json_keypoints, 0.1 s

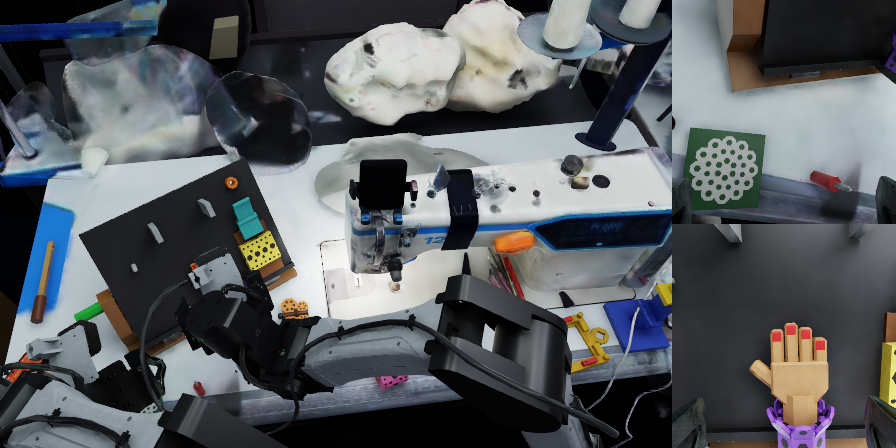R 312 240 110, 81 40 -43, 44 -90 -2, 79. L 193 351 97, 58 -19 -79, 24 -89 39, 88. Camera -95 109 820, 58 -7 -81, -13 -99 0
{"right": {"points": [215.1, 191.2, 160.9, 290.2, 284.3, 110.3, 334.0, 195.0, 108.7]}, "left": {"points": [122.9, 373.5, 191.5, 206.0, 302.9, 117.8, 179.6, 398.8, 75.5]}}

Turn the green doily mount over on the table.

{"right": {"points": [210.2, 186.5, 160.6, 285.0, 279.0, 107.9, 328.8, 188.7, 107.4]}, "left": {"points": [106.4, 358.3, 186.4, 179.5, 303.7, 91.5, 158.3, 408.6, 76.4]}}
